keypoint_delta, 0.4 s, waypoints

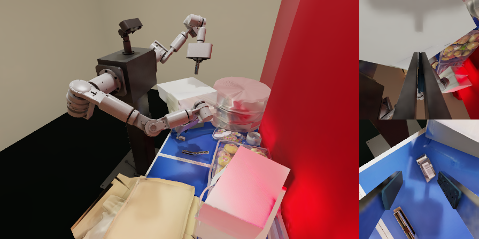R 16 719 894, -27 89 36, 77 -2 63, 54. L 111 399 1138, -13 87 -48, 92 -8 -39, 0. Camera 803, 0 56 83, 100 0 0

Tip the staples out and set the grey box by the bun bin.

R495511519499502495470477529 L500500500500500500500500500
